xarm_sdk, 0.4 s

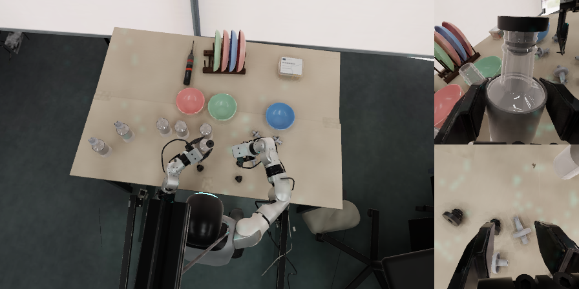R 324 -84 93, -7 51 -86, 94 32 11, 42. L 334 54 139, 73 -65 -21, -67 -65 -35, 53. Camera -32 -43 1367, 29 4 -96, 15 -99 0
right.set_servo_cartesian([324.3, -84.0, 93.1, 172.4, -30.3, 112.5])
right.set_gripper_position(435)
left.set_servo_cartesian([334.4, 54.0, 139.1, -120.9, -66.0, -102.6])
left.set_gripper_position(553)

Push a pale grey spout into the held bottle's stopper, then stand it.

right.set_servo_cartesian([339.8, -90.6, 75.2, 170.7, -18.4, 122.6])
right.set_gripper_position(439)
left.set_servo_cartesian([332.5, 46.2, 142.2, -120.5, -79.3, -111.3])
left.set_gripper_position(442)
